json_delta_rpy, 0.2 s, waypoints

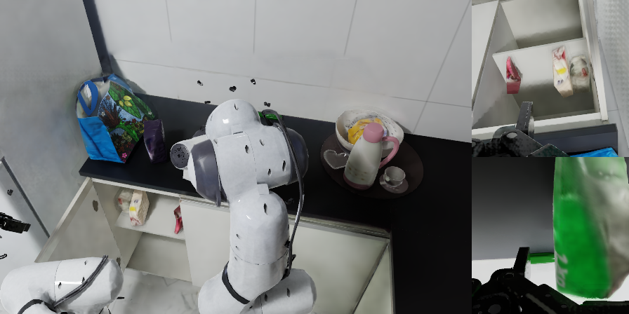R 597 -96 92, 72 -29 -63, 37 93 -1, 88. L 206 451 166, 44 -17 -88, 34 94 -1, 88. Camera -384 -193 1058, 70 5 -71, 6 -100 0

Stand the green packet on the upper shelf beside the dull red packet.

{"right": {"position": {"x": 4.3, "y": -1.0, "z": -2.4}, "rotation": {"roll": 0.4, "pitch": 0.2, "yaw": 0.5}}, "left": {"position": {"x": 0.1, "y": -0.1, "z": 0.1}, "rotation": {"roll": 0.0, "pitch": -0.1, "yaw": 0.0}}}
